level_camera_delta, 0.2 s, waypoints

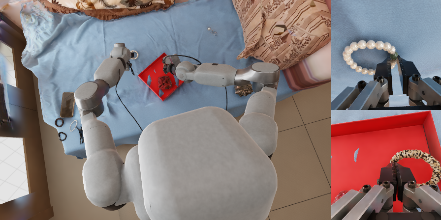R -3 1089 500, -32 84 45, 82 0 58, 5. L -247 1127 605, -4 86 50, -100 0 -9, 9. Camera 1137, 0 98 19, 100 0 0

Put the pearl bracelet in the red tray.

R500526493499500500495 L500503497499500500491
